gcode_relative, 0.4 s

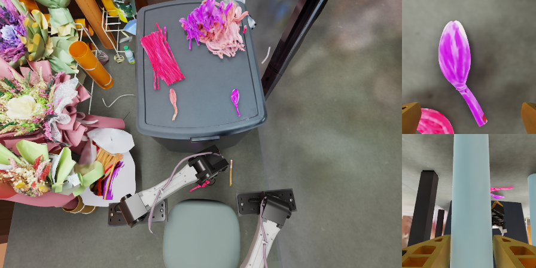R -232 -71 -288, 76 -8 -65, 6 100 -6, 35. L 192 -13 -420, 22 19 -96, 80 -59 7, 83. Camera 2 -2 822, 32 -2 -95, -8 -100 -1

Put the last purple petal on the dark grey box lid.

T1 G91 G1 X-1.3 Y0.2 Z0.8 A-0.1 B0.2 C-0.2 S0.0
T2 G91 G1 X-0.4 Y0.6 Z0.1 A0.1 B0.1 C0.2 S83.7
